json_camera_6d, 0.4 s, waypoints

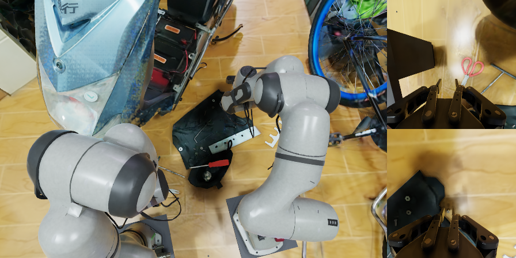R 225 -129 1294, 0 31 95, 100 -1 0, 24. L -156 309 1036, 5 60 80, -14 -79 60, 40. Camera 1212, 0 -31 -95
{"right": {"position": [0.225, -0.129, 1.294], "rotation": [-0.006, -0.951, 0.309, 1.000, -0.005, 0.003], "gripper": 0.024}, "left": {"position": [-0.156, 0.309, 1.036], "rotation": [-0.989, 0.143, -0.043, -0.139, -0.786, 0.602], "gripper": 0.040}}

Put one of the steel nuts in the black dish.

{"right": {"position": [0.225, -0.128, 1.293], "rotation": [-0.005, -0.951, 0.309, 1.000, -0.005, 0.001], "gripper": 0.000}, "left": {"position": [-0.156, 0.309, 1.036], "rotation": [-0.989, 0.141, -0.042, -0.138, -0.786, 0.603], "gripper": 0.040}}
